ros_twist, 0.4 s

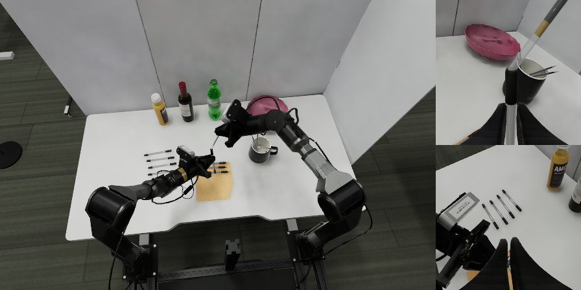R 333 -12 325, 27 76 -59, 89 -43 -14, 2. L 313 24 167, 56 -77 -30, -69 -64 35, 8. Camera -133 16 1063, 49 -2 -87, -8 -100 -2

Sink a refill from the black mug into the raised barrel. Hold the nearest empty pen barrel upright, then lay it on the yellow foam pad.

right_twist: {linear: {x: 0.000, y: 0.000, z: -0.001}, angular: {x: 0.00, y: 0.00, z: 0.00}}
right_gripper: {position: 0.000}
left_twist: {linear: {x: 0.014, y: 0.010, z: -0.005}, angular: {x: 0.22, y: -0.28, z: -0.06}}
left_gripper: {position: 0.000}
